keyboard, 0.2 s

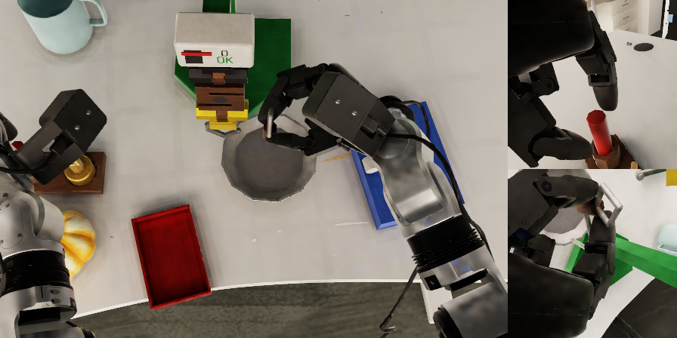R 19 650 286, -83 50 -24, -27 1 96, 16, tips 4 73 129, 2 96 125, -44 44 62. L -276 689 275, 0 99 13, 55 11 -83, 36, tips 15 -59 131, 14 -101 134, -33 -36 59. Camera 777, 0 94 35, 100 0 0

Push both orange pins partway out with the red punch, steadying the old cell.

R> d15 f6 w11 e3 x16 L> a1 f10 w1 x36 thumb 1 -5 -1 index 1 3 -1
